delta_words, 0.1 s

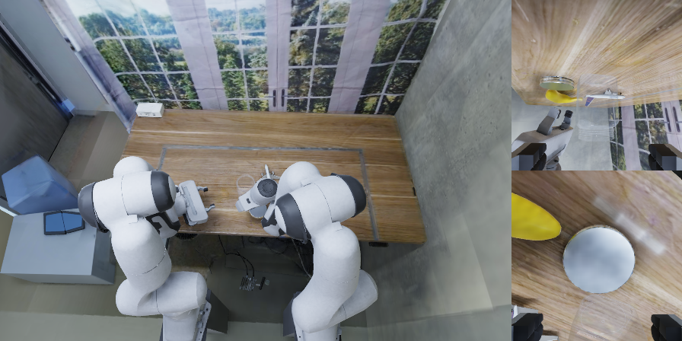R -17 1154 548, -16 94 29, -88 0 -48, 78. L -224 1120 543, 88 26 40, -42 0 91, 76. Camera 1235, -1 86 52, 100 2 0

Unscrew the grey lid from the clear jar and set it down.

R left 1 away 3 tipaway 0 open 1 L right 0 open 2
